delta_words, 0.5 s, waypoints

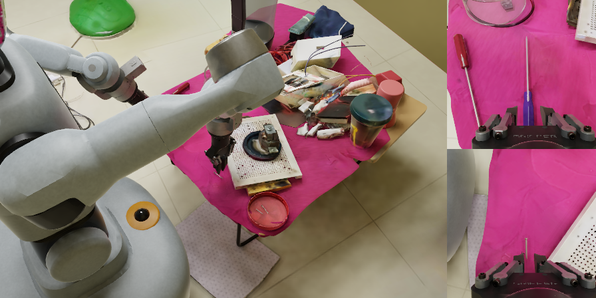R -5 1007 758, 0 100 0, 68 0 74, 14. L -186 997 953, 44 86 24, 49 0 -87, 33. Camera 1038, 0 77 64, 100 0 0

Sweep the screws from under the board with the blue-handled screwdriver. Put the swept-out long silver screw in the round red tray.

R left 3 down 7 away 1 tipaway 0 open 1 L right 4 down 5 away 2 ccw 1 close 7
